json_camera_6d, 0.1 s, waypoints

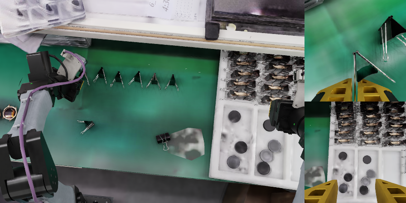R 307 15 755, 6 -25 97, 100 9 -4, 38. L -237 -66 1056, 30 -20 93, 85 50 -17, 2. Camera 1046, 0 -27 -96
{"right": {"position": [0.307, 0.015, 0.755], "rotation": [0.076, -0.963, -0.257, 0.995, 0.088, -0.038], "gripper": 0.038}, "left": {"position": [-0.237, -0.066, 1.056], "rotation": [0.428, -0.844, -0.323, 0.853, 0.495, -0.166], "gripper": 0.002}}

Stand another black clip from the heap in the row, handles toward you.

{"right": {"position": [0.307, 0.015, 0.756], "rotation": [0.072, -0.963, -0.259, 0.995, 0.087, -0.045], "gripper": 0.038}, "left": {"position": [-0.242, -0.080, 1.060], "rotation": [0.429, -0.839, -0.334, 0.866, 0.487, -0.111], "gripper": 0.000}}
